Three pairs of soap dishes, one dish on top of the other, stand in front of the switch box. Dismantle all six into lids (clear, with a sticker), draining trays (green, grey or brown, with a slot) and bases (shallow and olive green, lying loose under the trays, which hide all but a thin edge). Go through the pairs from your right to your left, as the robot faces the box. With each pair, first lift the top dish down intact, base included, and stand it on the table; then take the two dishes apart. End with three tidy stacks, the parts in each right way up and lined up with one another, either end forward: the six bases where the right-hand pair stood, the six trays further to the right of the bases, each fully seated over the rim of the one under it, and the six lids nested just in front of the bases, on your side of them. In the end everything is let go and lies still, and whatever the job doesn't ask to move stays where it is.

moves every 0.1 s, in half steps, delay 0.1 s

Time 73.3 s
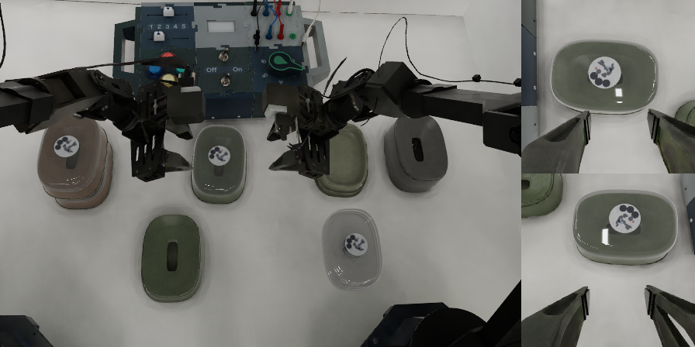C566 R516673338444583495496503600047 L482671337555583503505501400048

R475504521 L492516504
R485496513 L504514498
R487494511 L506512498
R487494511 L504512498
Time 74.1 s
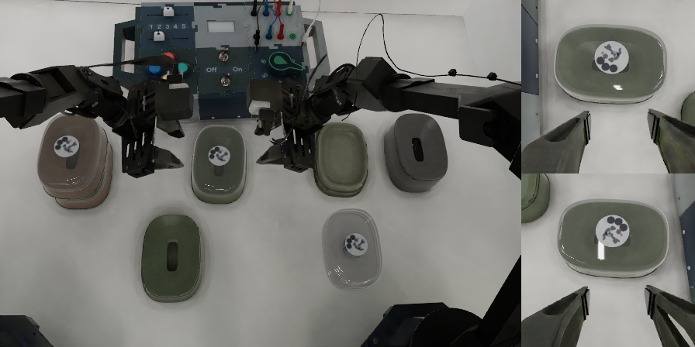C566 R513673340445583496494501600047 L481673337556583502504499400048

hold
hold
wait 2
R492510494500508500500 L506514506500506500500
R485522487500514500500 L511528515500512500500
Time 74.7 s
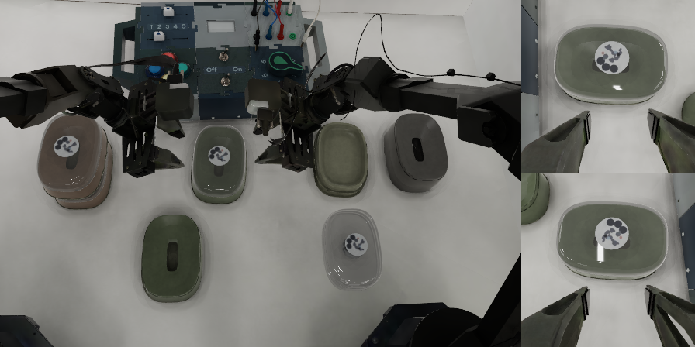C566 R512673341444583498496500600047 L482674338556583501503499400048

R487550481498512500500 L511550513500512500500
R493570480496508498500 L510566507500510502500
R501554486496506498500 L508548502
R505528488 L506522500
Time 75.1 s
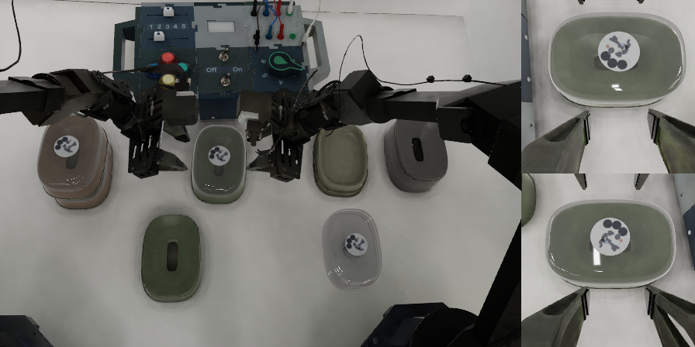C566 R510681340444583502502499600047 L483683340555583497498498400048

R505510488 L506504500
R505508488 L504500500
R505508488 L504500498
R505508488
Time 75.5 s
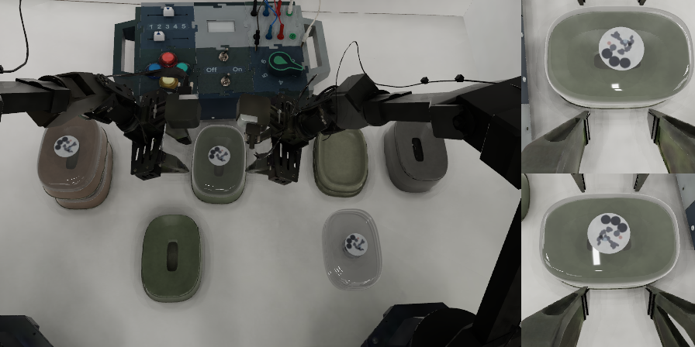C566 R510682339444583502503500600047 L483684340555583497498498400048

R494506492 L510500499
R486502497 L516500499
R478498499500498502500 L524498497500500498500
R476492503 L526498491498502496500
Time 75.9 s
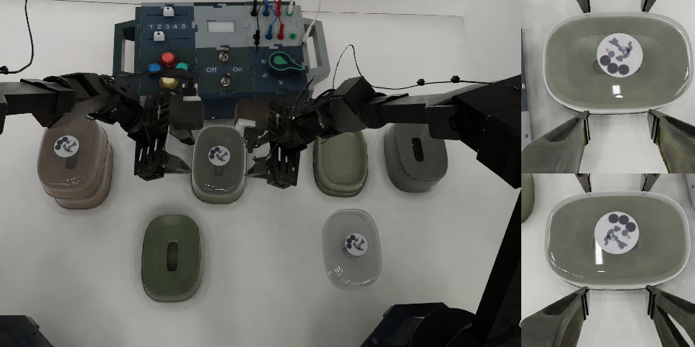C566 R509683338445583500502501600047 L485684340555583497497499400048

R478490503 L524494493
R478488503504498504500 L525494489
R478480503504496504500 L524486491500504498500
R478472503506496504500 L524476493
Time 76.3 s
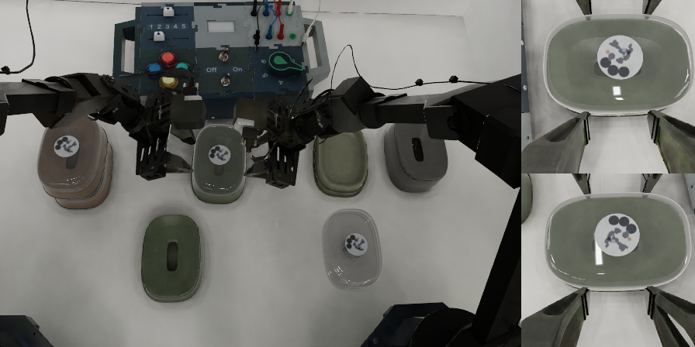C566 R509683338445583501503501600047 L485684340556583498497499400048

R480452499504496504500 L531456486500506496500
R484434493504496504500 L537436482502508496500
R524432471504494504500 L572432456502506496500
R561438449502494502500 L604436427500502496500
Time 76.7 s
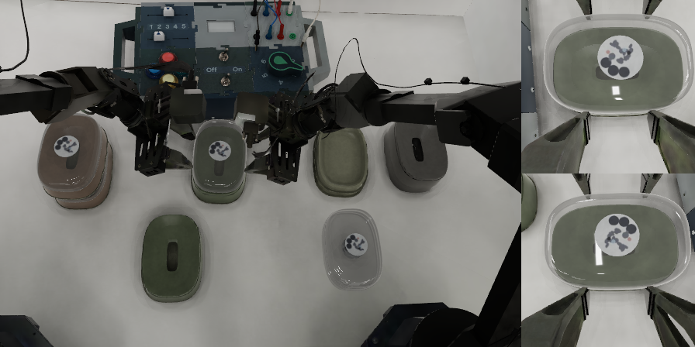C566 R511677337444583502503500600047 L487677339556583498498499400048

R594456429500494502500 L637450405
R606470419500492502500 L650458398500502496500
R613480414498492504500 L658464394502502494500
R613488410498494504500 L660466396502502494500
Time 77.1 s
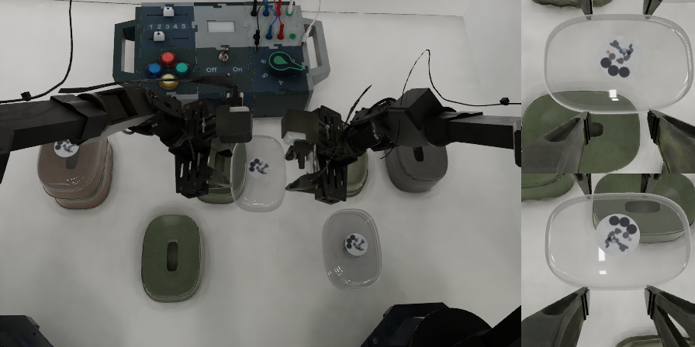C566 R531672325445583500500500600047 L507672326555583499501499400048

R613492408498494504500 L658476394
R613496406496494504500 L656484396504502496500
R609502406496494506500 L656488398504502496500
R605504405494494506500 L651490400504504494500
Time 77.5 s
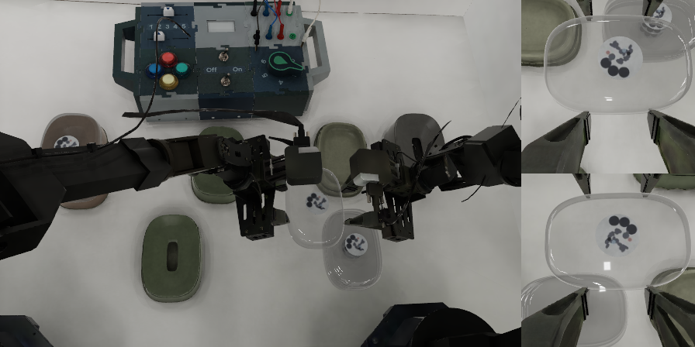C566 R554672310444583498497500600047 L530672310555584501504498400048

R574524426494496506500 L618506422504504494500
R545542442494496506500 L587524444504504494500
R514548465494498506500 L552532467504504496500
R497546478494500504500 L533530480
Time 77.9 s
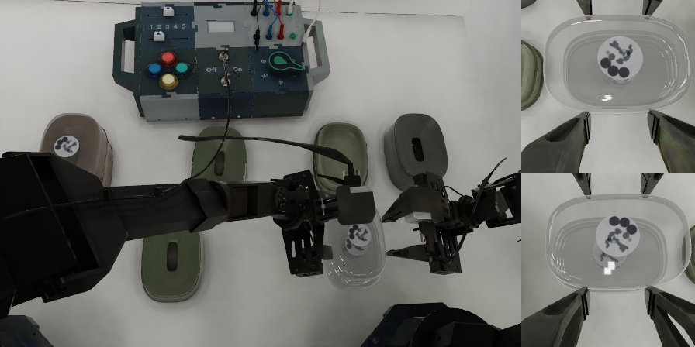C566 R567677302444583497495500600047 L543678302555584502505499400048

R491528486494500504500 L521514489502502496500
R493512488494500504500 L514502493
R503504490496498502500 L500494496502502498500
R514502495498498502500 L486490501502500500500
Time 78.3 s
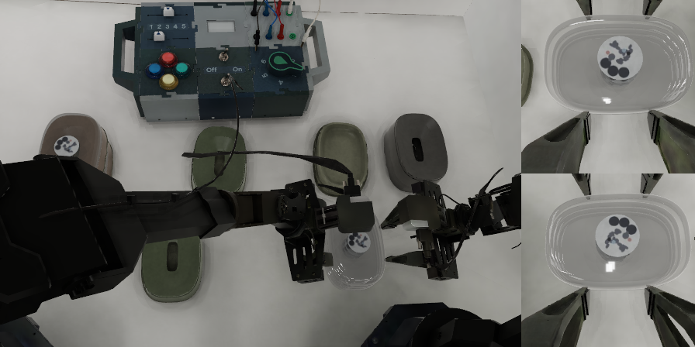C566 R567681301444583496495501600047 L543681301555584501504499400048

R516486497500498502500 L482472503
R520468503502502500500 L482454505
R516466503 L488460503
R508472500 L492474504
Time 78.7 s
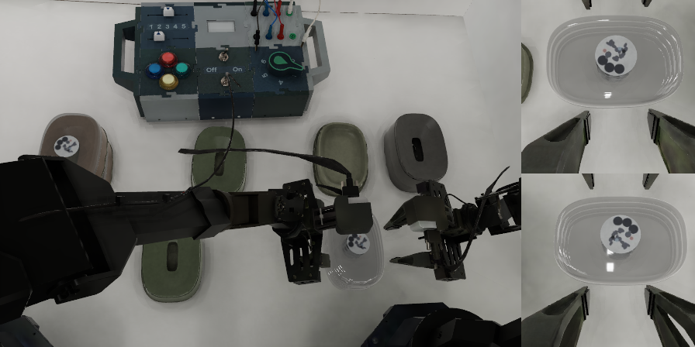C566 R569677301444583497494500600047 L541678300555584501503499400048

R506486500 L494484506
R504494498 L494488506
R504498498 L496486506
R504498498 L496486506
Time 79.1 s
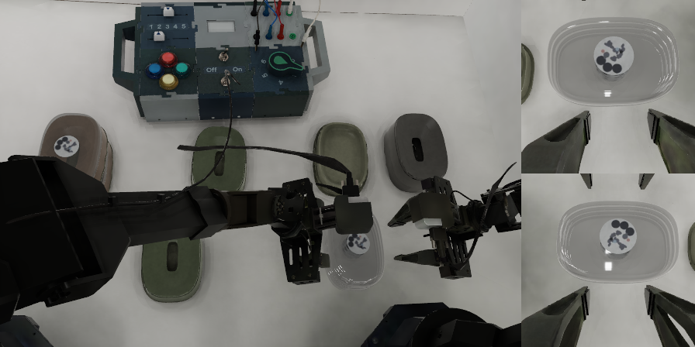C566 R569675301444583497494499600047 L541677300555584501503500400048

R504500498 L496490506
R504500500 L498494506
L498498506
L498500506
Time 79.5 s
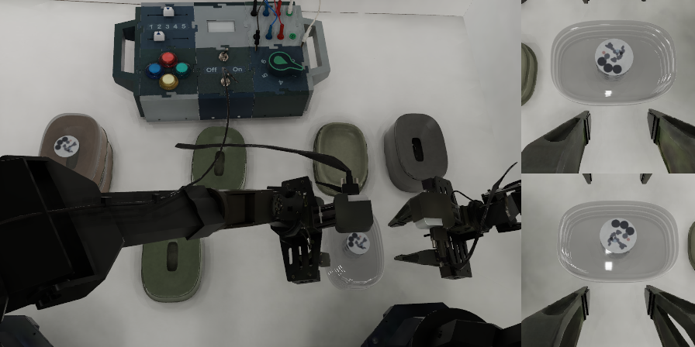C566 R569675301444583497494500600047 L541676300555584502504500400048

hold
hold
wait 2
R488492499500508496500 L482486499498492506500
R474486499501516490500 L462476498497484510500
